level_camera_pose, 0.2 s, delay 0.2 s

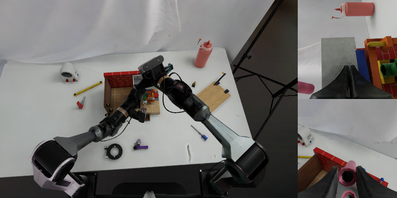R -21 609 412, -51 48 72, 82 0 58, 23. L -31 726 378, 58 16 80, -10 99 -12, 0. Camera 940, -1 91 42, 100 1 0
R495652353449548572582500558023 L492681344558516580490599488000

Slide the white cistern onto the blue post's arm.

R495652353449548572582500558000 L492682348558517580489599487000
